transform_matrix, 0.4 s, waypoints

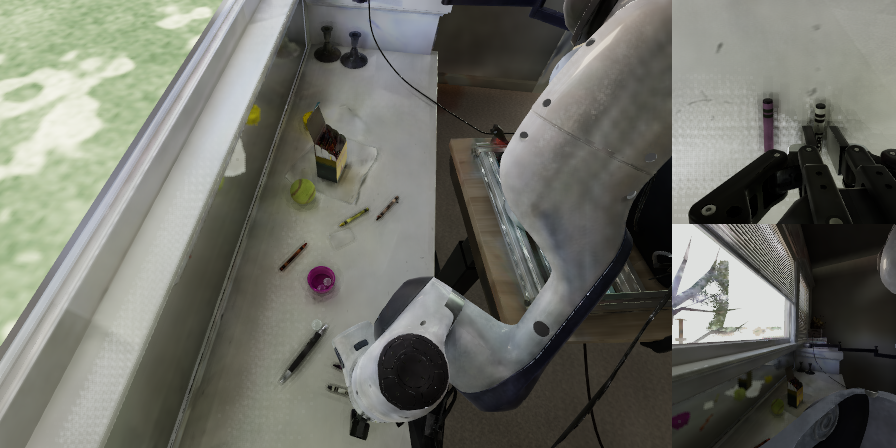R 472 390 16, 10 -3 -99, 32 95 0, 16. Camera 517 452 721, -3 -52 -85, -100 6 0
matrix: -0.941 0.323 0.100 0.472 0.321 0.946 -0.035 0.390 -0.106 -0.001 -0.994 0.016; gripper: 0.016

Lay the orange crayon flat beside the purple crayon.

matrix: -0.943 0.318 0.100 0.472 0.316 0.948 -0.035 0.388 -0.105 -0.001 -0.994 0.033; gripper: 0.025
